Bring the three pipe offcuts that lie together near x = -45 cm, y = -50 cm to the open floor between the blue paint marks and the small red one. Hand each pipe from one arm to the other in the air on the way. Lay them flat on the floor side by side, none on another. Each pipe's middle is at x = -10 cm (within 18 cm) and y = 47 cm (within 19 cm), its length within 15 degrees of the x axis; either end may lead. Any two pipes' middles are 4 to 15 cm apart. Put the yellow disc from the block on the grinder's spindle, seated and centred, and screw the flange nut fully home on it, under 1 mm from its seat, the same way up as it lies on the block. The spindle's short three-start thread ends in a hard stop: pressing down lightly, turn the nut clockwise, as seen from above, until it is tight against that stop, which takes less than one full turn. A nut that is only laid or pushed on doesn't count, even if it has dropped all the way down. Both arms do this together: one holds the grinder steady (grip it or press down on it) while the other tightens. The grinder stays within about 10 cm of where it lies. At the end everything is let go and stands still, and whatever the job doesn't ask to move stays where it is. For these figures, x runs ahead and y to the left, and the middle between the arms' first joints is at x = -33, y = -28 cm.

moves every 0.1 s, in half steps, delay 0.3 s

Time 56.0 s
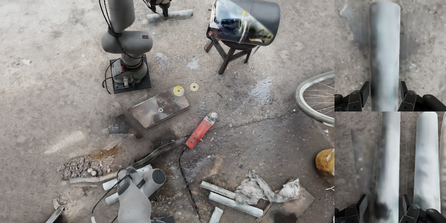C577 R455858223462590480453499588064e479692190 L494863507500600500486500599055e454703455

hold
R500510500496504498493
R498520500494510496493
R496520500496506498460
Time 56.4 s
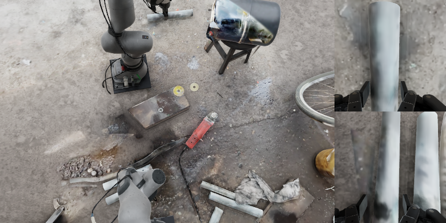C577 R455858223462590480453499588064e479692190 L494863507500600500486500599055e454703455

R496510500500502500460
R498500500500500500460
R502500498500500500460
R500500498500500500460
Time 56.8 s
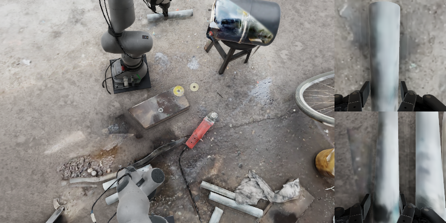C577 R455861223463591479456503590048e477694193 L494863507500600500486500599055e454703455

R500500498500500500460
R504474504 L500476500
R507450509 L500450500
R511406519 L501408490
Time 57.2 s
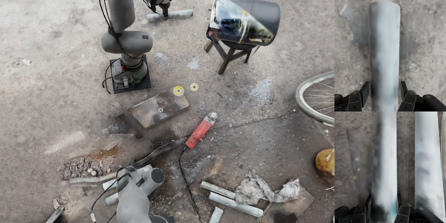C577 R455861223463591479456503590043e478693192 L494863507500600500486500599055e454702454

R515382521 L501388480
R535384543498508502490 L512394439498518502516
R548398559498514500490 L520412407498536502516
R566434587498534500490 L530434384498542500513
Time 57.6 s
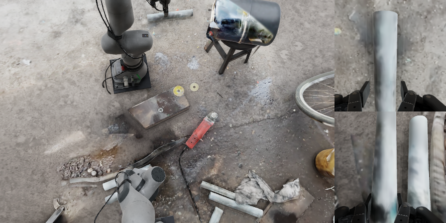C577 R456852225463591480456502590043e482688184 L494853507501600501486499599055e453697447

R567454599498554500490 L528442384498542500500
R573474605502556500490 L530448380498542500500
R571480605502550500490 L532450380498542498500e485506339
R571484609500550500490 L528450382498542498500e454518349
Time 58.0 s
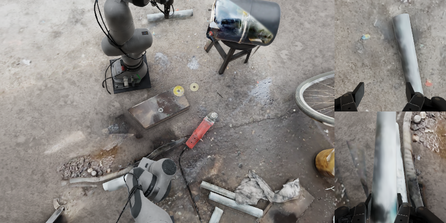C577 R468830241460591488476503597043e494683167 L499832487499600500513500599071e459685412

R573482611500552502490 L528450382498542500500
R575480611502552502490 L528450382500542500500
R571480609502550500490 L528452380500542500500
R573480609500550500490 L524456379498540500500
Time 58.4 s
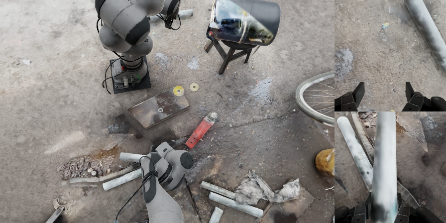C577 R484826263459591505517502599043e495685174 L506821462500600500545500589071e456687379

R573480611502552500490 L526458382498538502500
R577480612502552500490 L528460382500536502500
R575480611502552500490 L528464380500534500500
R573480611502550500490 L526464378500532500500
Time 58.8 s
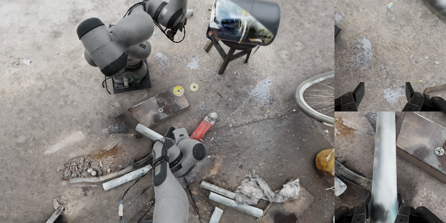C577 R500822286465591521554501584043e496688184 L513811436500600500571500570071e437697357

R575480611502550500490 L526466380500532502500
R577480610500552500490 L528468380502532504500
R579480612500552500490 L528472380502534502500
R564482593500542498490 L526478378500528502500
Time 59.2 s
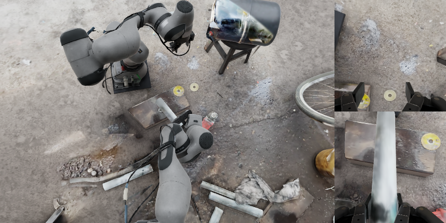C577 R517819309476591534582500557043e496693196 L519803410501600500588499548071e417706353

R549486574500532498490 L524486377500520502500
R529488544500520500490 L526494378502512504500e510492501
R518490525502510500490 L527498376502508502500e519492493
R508494507 L522504385500506502500
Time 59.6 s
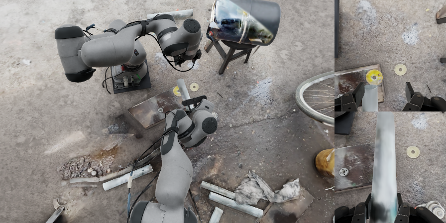C577 R530816327488591540596500528043e496701207 L525797387501600500596499528071e409708357

R504494504 L519506399500506502500
R502494504 L515506435
R502494504 L511504459
R502496502 L505504486
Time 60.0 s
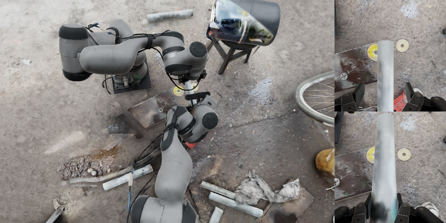C577 R534815333492591541598500518043e495704210 L530796358501600499598499519071e411707357

L500504496
hold
hold
hold
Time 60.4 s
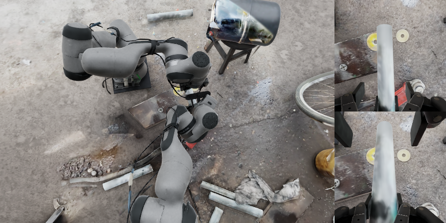C577 R534815334492591542598500518043e495704210 L532797350501600499598499518071e413705357

hold
L498522502490500499500
L498542502480498497500
L496570502466496494500
L494580500461496491500
L498574496472498492500
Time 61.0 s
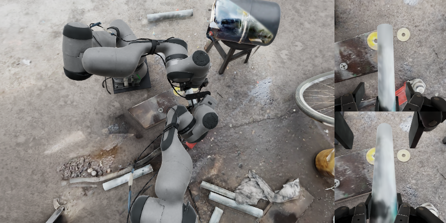C577 R535814334492591542598500518043e495704210 L531799350501600495598500518071e414704358

L503564492488500495500
L505542480
L505534488
L504516496500500500460
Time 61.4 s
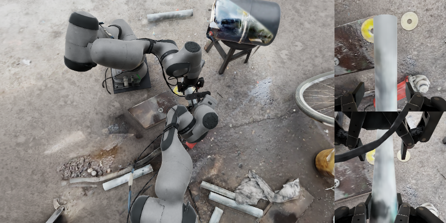C577 R535814334492591542598500518043e495704210 L530814351505596474598500521071e419698364

L502506496500500500460
L502500498500500500460
L500502500500500500460
L500502500500500500460
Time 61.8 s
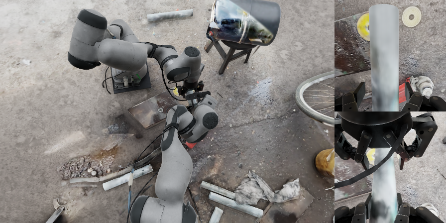C577 R535814334492591542598500518043e495704210 L531820348506596473598500521063e425695364

L500502500500500500460
L500500500500500500460
R500500500500500498533 L500500500500500500460
R500498500500500498533
